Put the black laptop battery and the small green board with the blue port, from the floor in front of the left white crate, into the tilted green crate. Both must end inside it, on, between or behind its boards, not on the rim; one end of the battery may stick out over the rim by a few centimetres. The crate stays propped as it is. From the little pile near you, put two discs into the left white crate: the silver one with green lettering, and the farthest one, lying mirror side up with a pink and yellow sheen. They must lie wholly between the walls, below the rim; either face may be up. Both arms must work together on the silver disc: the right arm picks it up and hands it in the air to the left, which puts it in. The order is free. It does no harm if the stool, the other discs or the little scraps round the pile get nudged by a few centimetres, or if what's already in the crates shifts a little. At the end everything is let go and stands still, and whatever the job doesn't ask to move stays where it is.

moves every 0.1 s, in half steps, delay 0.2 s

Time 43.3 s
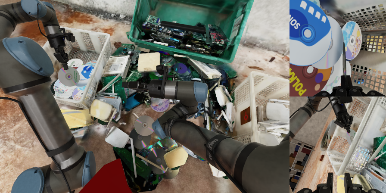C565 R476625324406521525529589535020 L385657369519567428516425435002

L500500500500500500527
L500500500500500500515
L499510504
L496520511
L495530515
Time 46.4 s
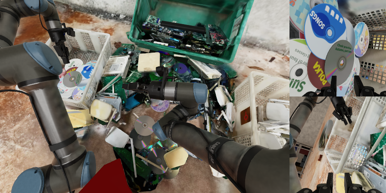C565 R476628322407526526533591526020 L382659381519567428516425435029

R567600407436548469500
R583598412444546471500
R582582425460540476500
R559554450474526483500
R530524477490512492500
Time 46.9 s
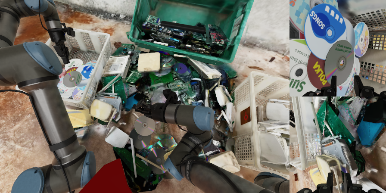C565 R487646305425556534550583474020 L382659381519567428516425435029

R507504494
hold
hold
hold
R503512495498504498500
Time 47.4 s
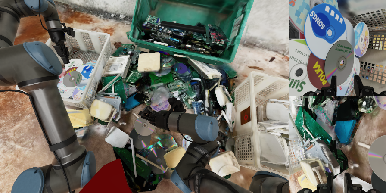C565 R495653299433565536552575460020 L382659381519567428516425435029

R506542480490512492500
R512582461484524485500
R522612444483532477500
R538620438486538474500
R548610440490540475500
R554590449497538478500
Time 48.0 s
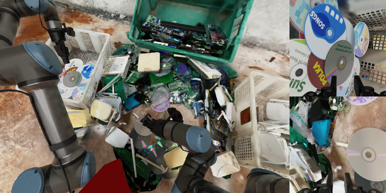C565 R498667292446574539552566446020 L382659381519567428516425435029

R549564462502530483500
R534536478504520489500
R516516490503508495500
R503504497
hold
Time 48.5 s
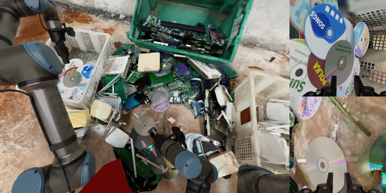C565 R507683283467581548546559433020 L382659381519567428516425435029

hold
hold
L537478490498498498500
L630424459492492493500
L746352407483486489500
L696378422488488492500
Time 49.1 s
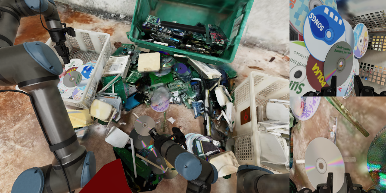C565 R508684283467581549546559433020 L386657380520566427516425436029

L721356389482486494500
L733346360478484495500
L707360370480486494500
L656388383483488498500
L597426419487492499500
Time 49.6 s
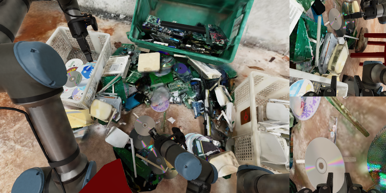C565 R508684283467581549546559433020 L438624355532553421518415450029

L584438428490494500500
L520482481
hold
hold
hold
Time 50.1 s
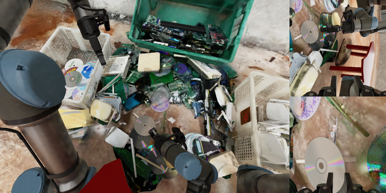C565 R508684283467581549546559433020 L456612341536547419520412458029

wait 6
R503500503500492500492
R504500507500484500492
R509500514498470502492
R510502516498462500500
R513502520500456500500
R510502518500456500500
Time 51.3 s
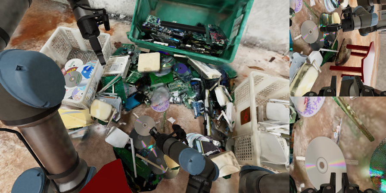C565 R509684284461581544554559439012 L456612341536547420520412457029

R513500520500458502500
R513500520500458500500
R509502512500472500500
R509502512500474500500
R508502510500474500500
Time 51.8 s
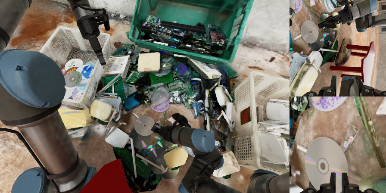C565 R511684288449581529571559460012 L456612341536547420520412457029

R511500514500472500500
R508502510500474500500
R508504510500476500500
R508504510500474500500
R506502507500484500500
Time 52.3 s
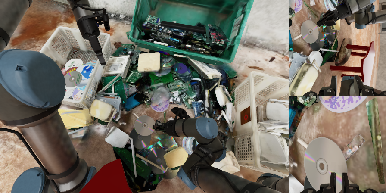C565 R513684290444581518577559475012 L456612341536547420520412457029

R503506503500492500500
R500510502
R500512502
R500510502
R500508500
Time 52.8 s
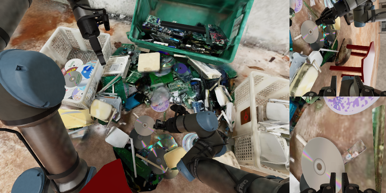C565 R513686292443581513579559483012 L456612341536547420520412457029

R502508500
R502506500
R502508500500498500500
R502506500
R500506502
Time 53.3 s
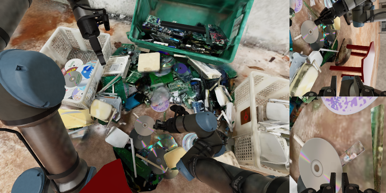C565 R513687292443581513579559483012 L456612341536547420520412457029

R500504502
R498506502
R500504500
R498504500
R496502501
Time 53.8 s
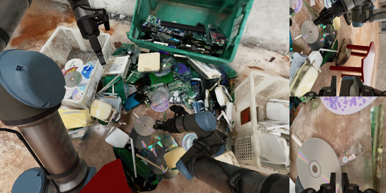C565 R513689292443581512579559484012 L456612341536547420520412457029

R494502501
R494500501
R494500501
hold
hold
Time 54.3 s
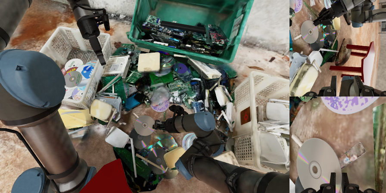C565 R513689292443581512579559484012 L456612341536547420520412457029

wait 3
R498500500
R494500501
R494500501
R496500501
R500500500500500500488
R498498500500500500488
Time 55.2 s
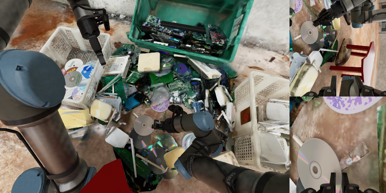C565 R511689292443581512579559484012 L456612341536547420520412457029

R498498500500500500489
R498498500500500500490
R502486500500500500491
R506476499500500500491
R508468498
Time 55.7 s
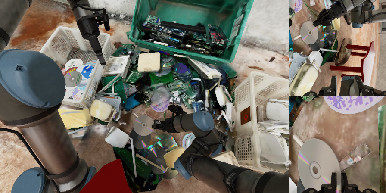C565 R511689292443581512579559484010 L456612341536547420520412457029

R510470498500500500493
R510468498500500500493
R510468498500500500494
R510468498
R510470498
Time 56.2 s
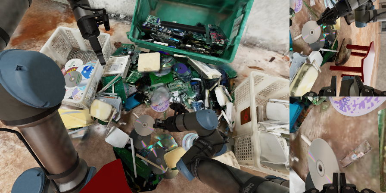C565 R512683292443581512579559484005 L456612341536547420520412457029

R506480499
R504492499
hold
hold
R468446530510496510496
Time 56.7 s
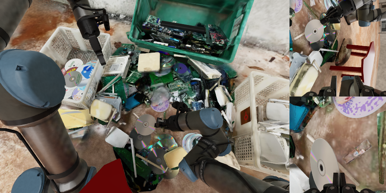C565 R514678292443581512579559484005 L456612341536547420520412457029

R409336580535490527496
R387282599544486533496
R428348561531490522496
R479450517510496506496
hold
hold
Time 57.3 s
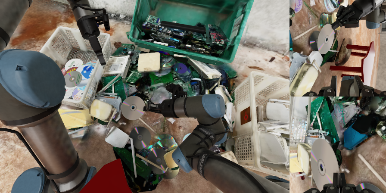C565 R499649305430568523570572502004 L456612341536547420520412457029

hold
R485484514504498507496
R447444547517494521496
R405400587531488536496
R388376603543486544496
R401384592542484542496
R435420559531488530496
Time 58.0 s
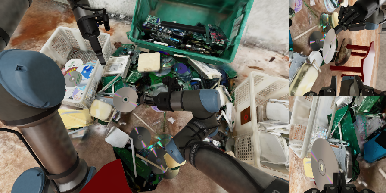C565 R488638314420554527558580514004 L456612341536547420520412457029

R472464529516494515496
R493494508
hold
hold
hold
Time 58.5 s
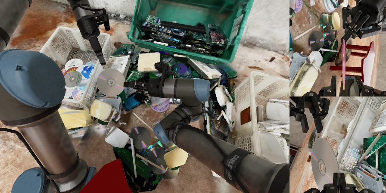C565 R477624324411534530543585532004 L456612341536547420520412457029

hold
L509510484500502498500
L526530451501502496500
L532538433
L525524454
L509508486
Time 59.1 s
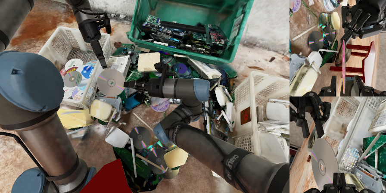C565 R477625324411534530543585532004 L458615336536547419518412457029

hold
hold
hold
L502500500500502498470
L500500500500502498470
L500500500500500500471
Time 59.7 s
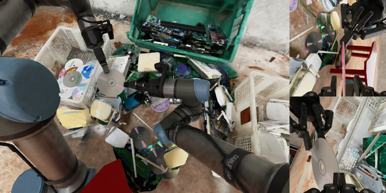C565 R477625324411534530543585532004 L460617333537547420518412456029

L500500500500500500487
hold
hold
R500498500500500500516
R500498500500500500516
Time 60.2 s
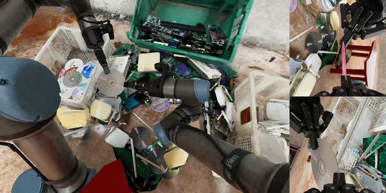C565 R477625324411534530543585532004 L460617333536547419517412456002

R500498500500500498516
R500498500500500500505
hold
hold
hold
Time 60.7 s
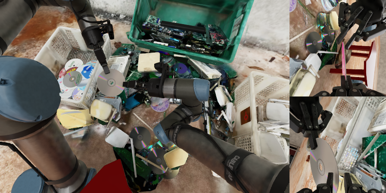C565 R477625324411534530543585531020 L460617332536546419517411457002

hold
L471504519502502502498
L401514563511506504498
L308524612522512505498
L241530633526516507498
L319522587517510504498
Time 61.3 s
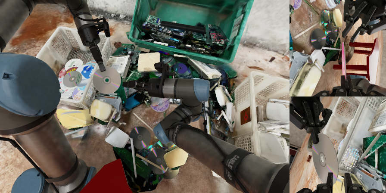C565 R477624324411534530543585531020 L450618339534550420517414452002

L336518565512510508498
L384512540508506507498
L399508535507506505498
L473504506
hold
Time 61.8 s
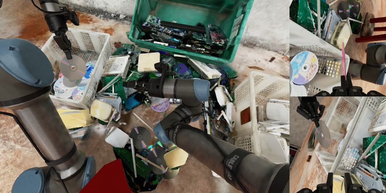C565 R477625324411534530543585531020 L409622357525562425516421440002

hold
hold
L482536510502502502498
L445618531505504505498
L413692544510508508498
L420684534508508508498
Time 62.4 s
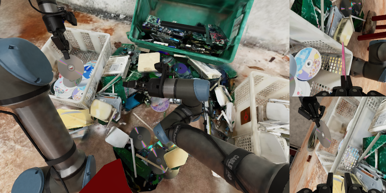C565 R477625324411534530543585531020 L406626359524563426516422439002

L456600514505504505498
L486530503
hold
hold
hold
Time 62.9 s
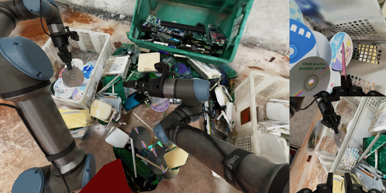C565 R477625324411534530543585531020 L395652364518567428517426435002

L500510500
L500520500
L500528500
L500528498
L500522498
L500516498
L500510500
L500506500
